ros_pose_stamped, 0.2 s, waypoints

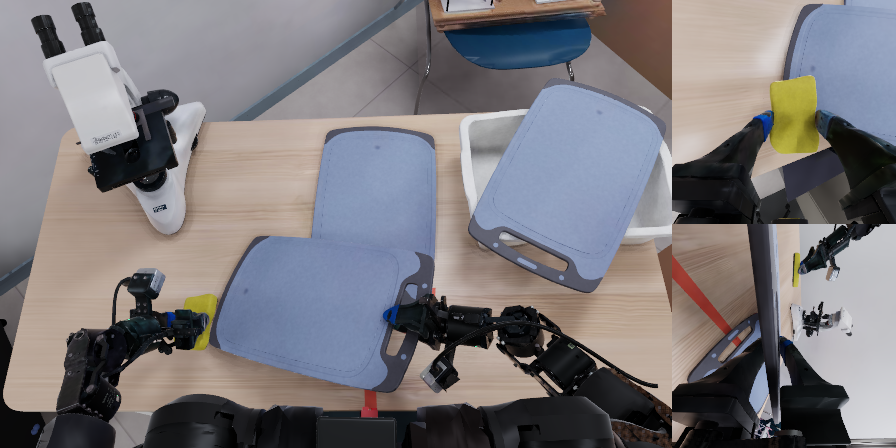R 208 -35 147, 22 90 -38, 16 35 92, 7. L 227 297 91, 42 -37 -83, -13 -93 35, 51. Camera -3 1 994, 40 5 -91, -1 -100 -6
right_pose: {position: {x: 0.2081, y: -0.0348, z: 0.1472}, orientation: {x: 0.128, y: 0.821, z: 0.554, w: 0.045}}
right_gripper: {position: 0.0072}
left_pose: {position: {x: 0.2270, y: 0.2967, z: 0.0911}, orientation: {x: 0.956, y: -0.023, z: 0.223, w: 0.189}}
left_gripper: {position: 0.0510}

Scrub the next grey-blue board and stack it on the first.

right_pose: {position: {x: 0.2145, y: -0.0298, z: 0.1896}, orientation: {x: 0.134, y: 0.762, z: 0.628, w: 0.082}}
right_gripper: {position: 0.0000}
left_pose: {position: {x: 0.2163, y: 0.3327, z: 0.0902}, orientation: {x: 0.958, y: -0.037, z: 0.243, w: 0.148}}
left_gripper: {position: 0.0100}
